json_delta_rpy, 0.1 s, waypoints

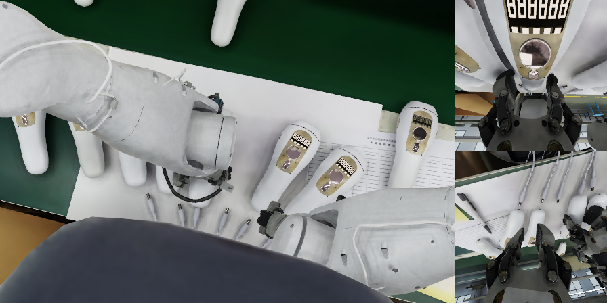R 229 -92 100, 14 13 -98, 14 98 15, 24. L 280 61 36, -11 0 -99, 8 -100 -1, 59. Camera 190 -10 974, 16 4 -99, 24 -97 0

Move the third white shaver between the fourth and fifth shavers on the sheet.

{"right": {"position": {"x": -0.2, "y": -0.6, "z": 0.3}, "rotation": {"roll": -0.2, "pitch": 0.2, "yaw": 0.5}}, "left": {"position": {"x": 2.7, "y": 7.8, "z": 32.4}, "rotation": {"roll": -0.6, "pitch": -0.5, "yaw": -0.1}, "grip": 0.48}}
